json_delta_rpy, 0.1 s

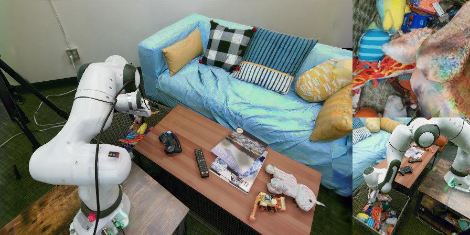R 477 406 386, -1 -1 -100, 42 -91 0, 59. Camera -38 -350 1382, 53 43 -73, 63 -78 0

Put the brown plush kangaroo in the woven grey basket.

{"arm": {"position": {"x": -0.2, "y": -0.3, "z": -0.2}, "grip": 1.00}}
